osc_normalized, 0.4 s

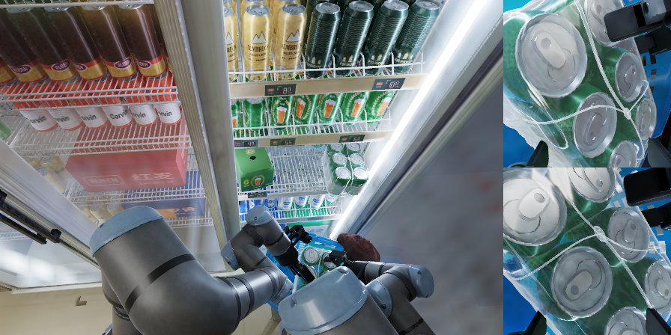R 336 -279 -63, 32 48 -82, 66 50 56, 88. L 303 -182 -58, -42 -53 -74, -62 -42 66, 88. Camera 73 2 890, 60 0 -80, -1 -100 0

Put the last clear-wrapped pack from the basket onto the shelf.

[0.005, 0.004, 0.028, 0.000, 0.000, 0.000, -0.99, 0.001, 0.006, 0.029, -0.003, 0.012, 0.010, -1.00]
